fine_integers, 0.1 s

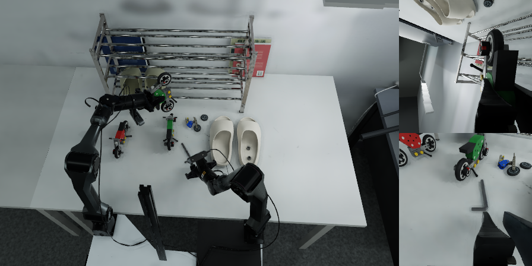R 270 -49 47, 70 42 -57, 52 -85 1, 26. L 436 96 288, 47 -81 -35, 80 56 -22, 23. Camera -349 -123 1351, 51 4 -86, 6 -100 -1
27002,-4883,4728,-24904,-7067,-13068,2627,43646,9594,28850,7974,18612,-8377,2283

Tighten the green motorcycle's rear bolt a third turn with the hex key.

27338,-4390,4888,-24725,-6949,-13284,2550,43628,9589,28863,7972,18605,-8381,0
